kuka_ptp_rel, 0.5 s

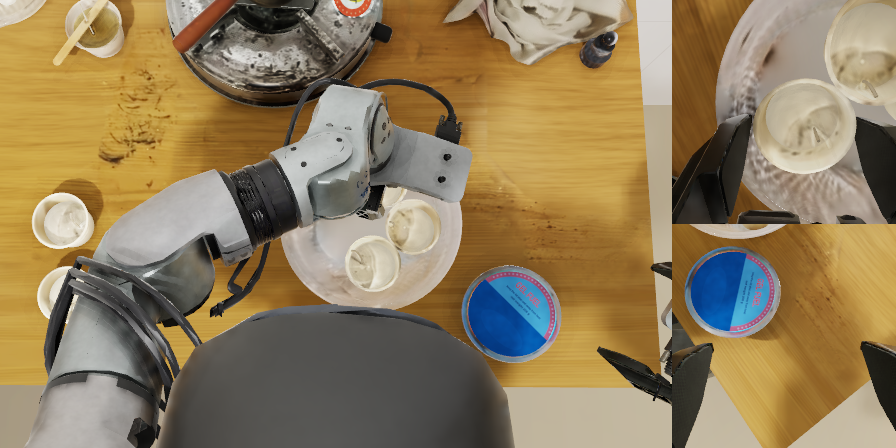R joints 30 -53 -24 -18 20 6 64, 148 -245 128, 37 56 -74, 83 -56 0, 82. L joints -71 14 -69 26 7 46 -64, 273 -25 44, -5 -20 -98, -97 23 0, 58. Camera 105 13 774, 17 1 -99, 4 -100 0

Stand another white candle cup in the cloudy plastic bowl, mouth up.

R: GRIP(81.8)
L: PTP_REL {A1 0.10, A2 0.00, A3 0.00, A4 0.02, A5 0.00, A6 0.52, A7 0.00}
L: GRIP(69.9)
